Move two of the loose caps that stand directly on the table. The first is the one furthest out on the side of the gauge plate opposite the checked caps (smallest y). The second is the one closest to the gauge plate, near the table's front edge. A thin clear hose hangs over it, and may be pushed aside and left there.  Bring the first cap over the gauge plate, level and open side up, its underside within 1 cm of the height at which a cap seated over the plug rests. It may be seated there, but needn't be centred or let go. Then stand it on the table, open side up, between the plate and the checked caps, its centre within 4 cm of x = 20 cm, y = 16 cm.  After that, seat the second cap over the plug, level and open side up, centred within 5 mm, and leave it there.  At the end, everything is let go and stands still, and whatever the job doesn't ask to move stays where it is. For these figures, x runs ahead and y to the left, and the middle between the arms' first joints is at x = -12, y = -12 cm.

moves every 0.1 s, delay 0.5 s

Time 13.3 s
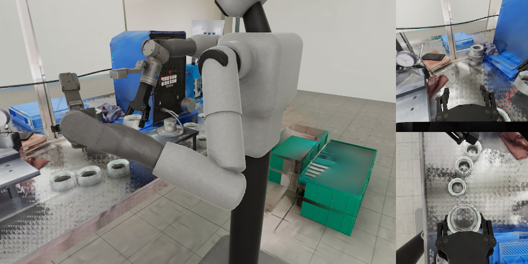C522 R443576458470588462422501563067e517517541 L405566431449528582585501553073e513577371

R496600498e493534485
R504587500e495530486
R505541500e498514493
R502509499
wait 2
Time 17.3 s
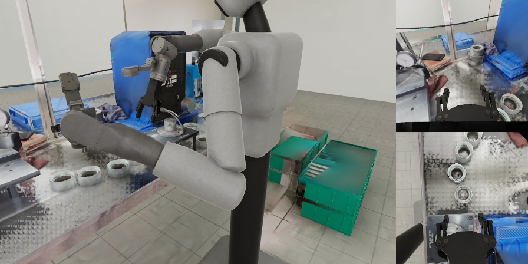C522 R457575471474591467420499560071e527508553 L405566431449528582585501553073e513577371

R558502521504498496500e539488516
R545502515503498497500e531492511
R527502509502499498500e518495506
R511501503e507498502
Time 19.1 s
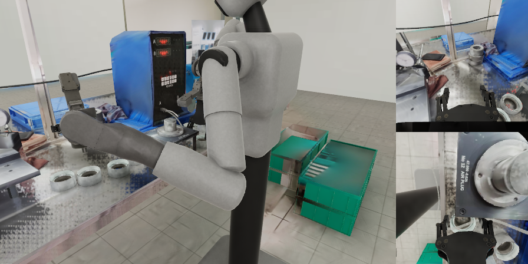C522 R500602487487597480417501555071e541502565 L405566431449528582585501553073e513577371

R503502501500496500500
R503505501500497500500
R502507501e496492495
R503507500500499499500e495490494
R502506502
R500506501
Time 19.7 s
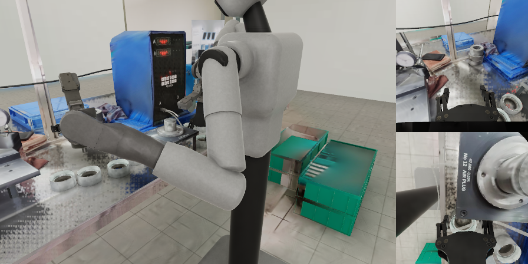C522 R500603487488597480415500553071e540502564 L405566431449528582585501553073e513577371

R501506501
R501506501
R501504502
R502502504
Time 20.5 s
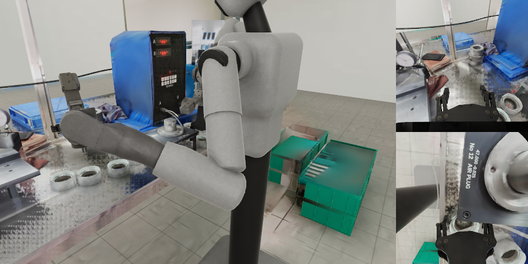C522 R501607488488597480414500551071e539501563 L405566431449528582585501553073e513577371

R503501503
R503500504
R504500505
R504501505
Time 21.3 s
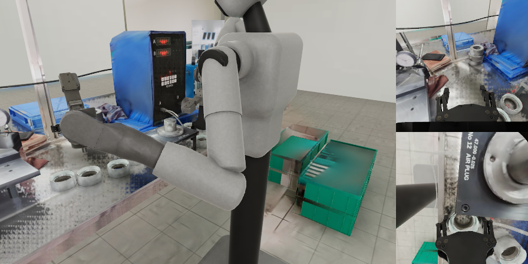C522 R502607491488597480414500552071e542499564 L405566431449528582585501553073e513577371

R500500500500500500460
R500500500500500500460
hold
hold
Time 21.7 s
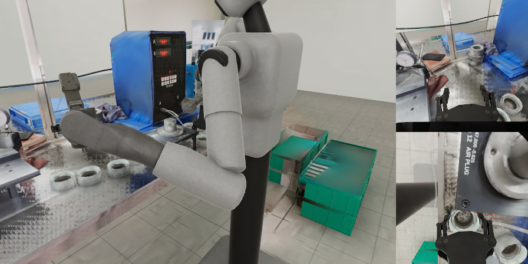C522 R503607492488597480414500552070e543499565 L405566431449528582585501553073e513577371

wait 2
R500493499e504499502
R499473498499499500490e513495506
R498449498e524491511
R498434501e532490512
R501431504e534490512
R504440507e531492509
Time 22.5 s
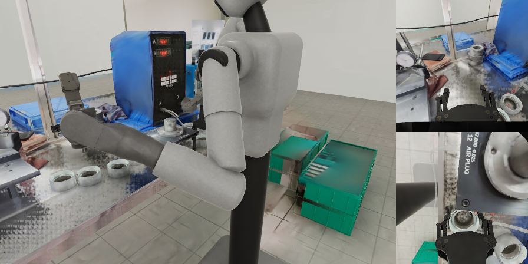C522 R503606492488597480414500552070e545498566 L405566431449528582585501553073e513577371

R503460506501501503490e521495506
R500483503e508498502
R499495500
R498498500
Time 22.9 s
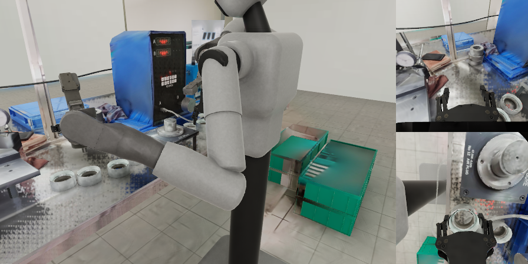C522 R505583493490597479414503551070e553496569 L405566431449528582585501553073e513577371

R498498500
R499498500
R499498500
hold
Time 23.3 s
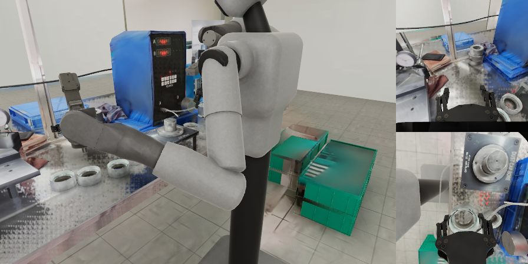C522 R506574494488597480414500551070e560494571 L405566431449528582585501553073e513577371

hold
hold
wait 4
R495500498e495499498
R481499494499500499490e483496492
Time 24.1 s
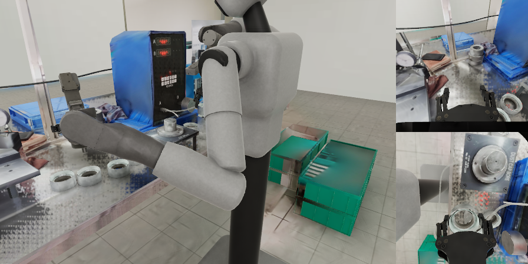C522 R506573494488597480414500551070e558494571 L405566431449528582585501553073e513577371

R465498487e468491484
R452498482e457488475
R447498476e453487467
R446499473e454489462
R451500473e459491462
R461502476e469494467
R476502485501500501490e481497478
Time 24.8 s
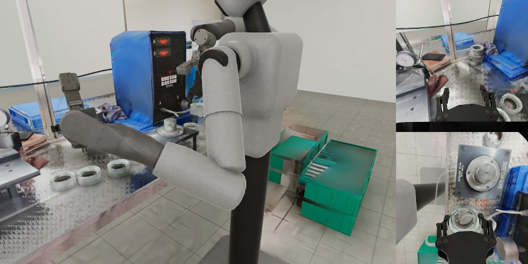C522 R494572489489597479414501551070e549491565 L405566431449528582585501553073e513577371

R491501494e493499491
R498501499
hold
hold
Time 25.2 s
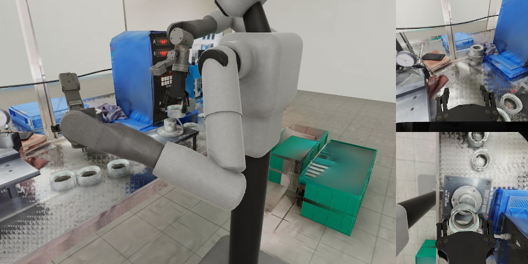C522 R474572478489597479414501551070e534487553 L405566431449528582585501553073e513577371

hold
hold
hold
R500504500
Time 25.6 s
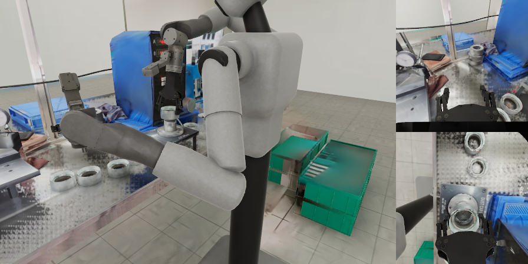C522 R472572477488597480414500551070e531487549 L405566431449528582585501553073e513577371

R500508501
R501510500e501488492
R502511500e501484489
R501507503
R501506502
R501507500
R502508500e499492492
R502508500e500490491
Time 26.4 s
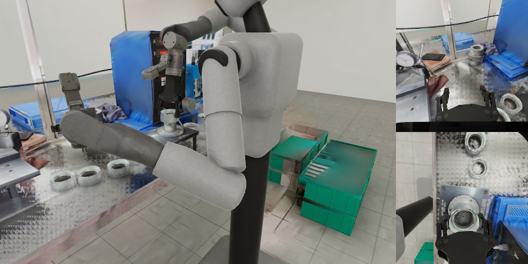C522 R472575476488597479414500551070e530485547 L405566431449528582585501553073e513577371

R501504502
R501504500
R501504499
R501505500
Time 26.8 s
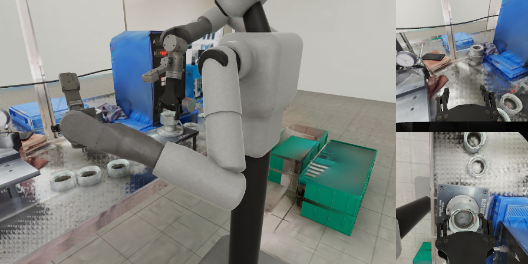C522 R472578476488597479414501552070e530484546 L405566431449528582585501553073e513577371

R501505500
R502506500
R501506500
R502504500e499498497
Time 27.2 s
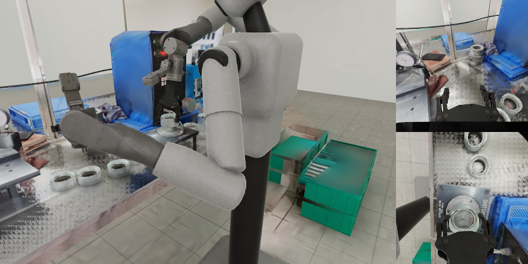C522 R471580477487597480414500551070e530482544 L405566431449528582585501553073e513577371

R502503499e499497497
R501503500
R501505500
R501506500
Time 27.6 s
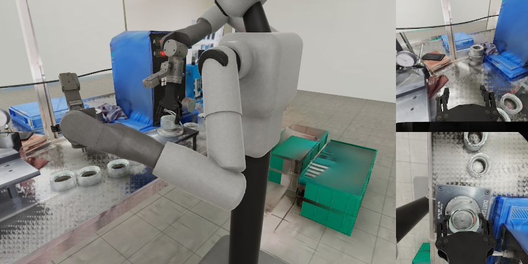C522 R472582477488597480414500552070e529483544 L405566431449528582585501553073e513577371

R501506500
R501505500
R501503500500500500514
hold
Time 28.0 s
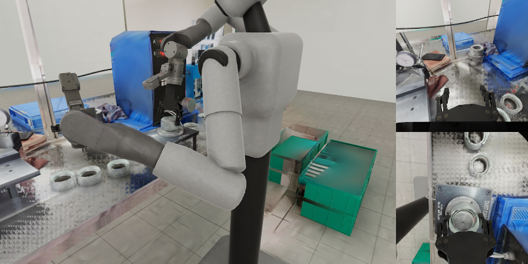C522 R472583477488597480414500552070e529483543 L405566431449528582585501553073e513577371

hold
hold
hold
hold
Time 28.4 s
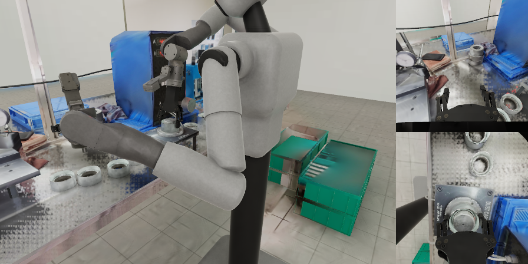C522 R471584477488597480414500552070e528483543 L405566431449528582585501553073e513577371

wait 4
R500487499e503499503
R500463499e509499510
R498456500e510499512
R496474499e506500507
R498492500
hold
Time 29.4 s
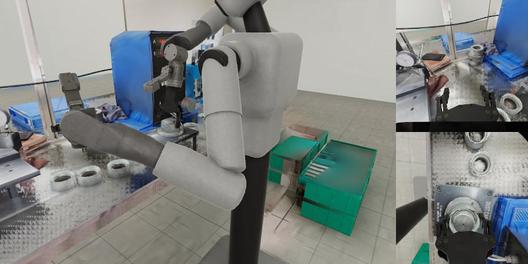C522 R472583477488597480414500552071e529483544 L405566431449528582585501553073e513577371

hold
hold
hold
hold
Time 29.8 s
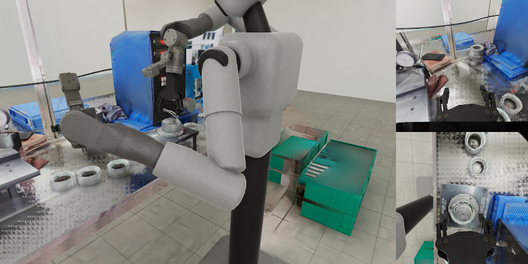C522 R472572477488597479414500551071e531483547 L405566431449528582585501553073e513577371

hold
hold
hold
hold
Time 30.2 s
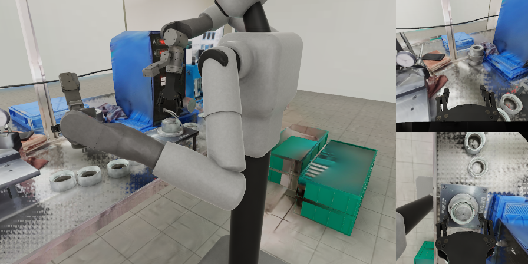C522 R472572477488597479414500552071e531483547 L405566431449528582585501553073e513577371

hold
hold
hold
hold
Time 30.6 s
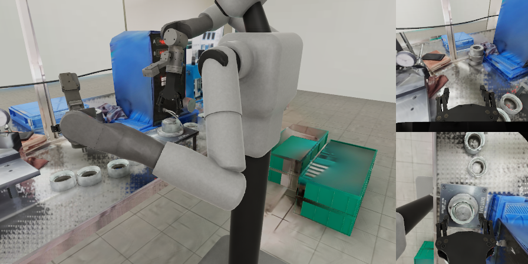C522 R472572477488597479414500552071e531483547 L405566431449528582585501553073e513577371

hold
hold
hold
hold
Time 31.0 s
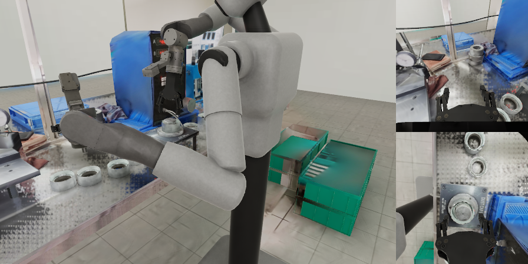C522 R472572477488597479414500552071e531483547 L405566431449528582585501553073e513577371

done
